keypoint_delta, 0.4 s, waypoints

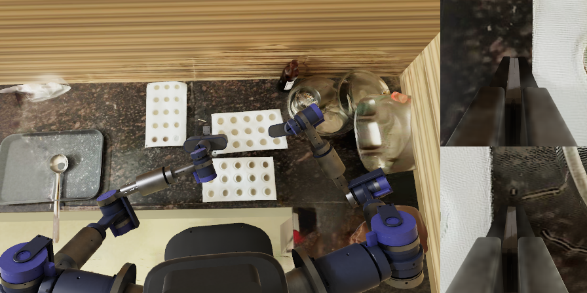R 266 1279 540, 11 93 36, 98 -17 14, 0. L -52 1293 514, 9 85 53, 99 -12 4, 0. Camera 1323, -1 94 34, 100 1 0

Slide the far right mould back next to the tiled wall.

R494500513498500500498501500 L496500514505499500506499501
